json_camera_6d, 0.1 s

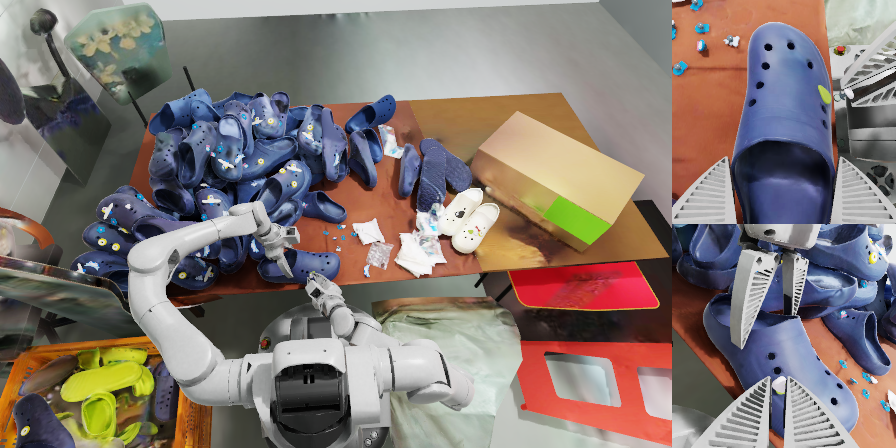R -86 198 1322, -38 -32 87, 67 -74 2, 14. L -175 145 1372, 25 53 81, 6 83 -56, 109. Camera 1298, -1 -55 -84
{"right": {"position": [-0.086, 0.198, 1.322], "rotation": [-0.640, -0.591, -0.491, 0.670, -0.742, 0.019], "gripper": 0.014}, "left": {"position": [-0.175, 0.145, 1.372], "rotation": [0.966, -0.189, -0.179, 0.059, 0.829, -0.557], "gripper": 0.109}}

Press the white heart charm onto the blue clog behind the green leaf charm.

{"right": {"position": [-0.091, 0.196, 1.324], "rotation": [-0.639, -0.591, -0.492, 0.669, -0.743, 0.023], "gripper": 0.000}, "left": {"position": [-0.175, 0.145, 1.372], "rotation": [0.966, -0.189, -0.178, 0.059, 0.829, -0.557], "gripper": 0.102}}
